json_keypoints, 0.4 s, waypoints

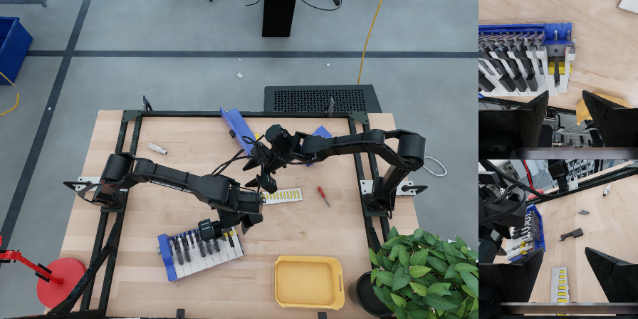R 57 -10 117, -27 78 -56, 94 11 -31, 66. L -131 29 98, -38 -13 -92, 34 -94 0, 55. Camera -293 -2 1013, 42 2 -91, 1 -100 -2
{"right": {"points": [89.9, -104.3, 183.9, 16.4, -14.8, 130.6, 97.8, -5.6, 103.6]}, "left": {"points": [-85.6, 45.2, 207.8, -118.2, -5.8, 97.7, -143.3, 64.5, 97.9]}}

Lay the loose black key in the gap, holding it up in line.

{"right": {"points": [109.9, -24.5, 92.5, 40.4, 63.6, 31.6, 124.3, 87.2, 32.4]}, "left": {"points": [-85.4, 45.3, 207.7, -118.0, -5.6, 97.5, -143.1, 64.7, 97.8]}}
